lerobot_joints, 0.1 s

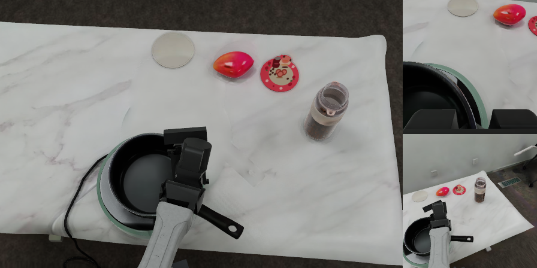R joints -34 63 43 -28 -13 -16, 246 -137 118, 66 -18 -73, -24 -97 3, 8. Camera -141 -40 1257, 38 -12 -92, -31 -95 0
{"j1.pos": -34.1, "j2.pos": 63.2, "j3.pos": 43.0, "j4.pos": -28.3, "j5.pos": -12.5, "j6.pos": -16.1, "grip.pos": 11}

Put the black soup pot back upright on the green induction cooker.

{"j1.pos": -34.1, "j2.pos": 63.5, "j3.pos": 42.7, "j4.pos": -29.9, "j5.pos": -13.7, "j6.pos": -16.2, "grip.pos": 0}
